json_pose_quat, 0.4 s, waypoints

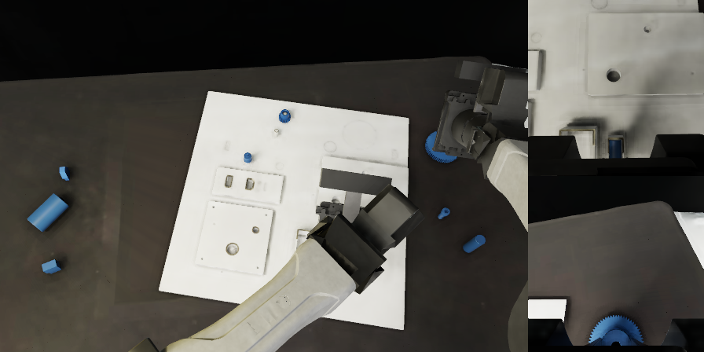R 529 -375 26, 65 -15 -74, -23 -97 0, 29. L 331 -142 30, 46 -10 -88, -22 -97 0, 22. Camera 154 -14 735, 42 -4 -91, -7 -100 1
{"right": {"position": [0.529, -0.375, 0.026], "rotation": [0.040, 0.928, -0.108, 0.355], "gripper": 0.029}, "left": {"position": [0.331, -0.142, 0.030], "rotation": [0.026, 0.964, -0.109, 0.240], "gripper": 0.022}}

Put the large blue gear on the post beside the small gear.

{"right": {"position": [0.529, -0.358, 0.064], "rotation": [0.034, 0.930, -0.095, 0.354], "gripper": 0.021}, "left": {"position": [0.333, -0.126, 0.086], "rotation": [0.028, 0.964, -0.119, 0.237], "gripper": 0.026}}
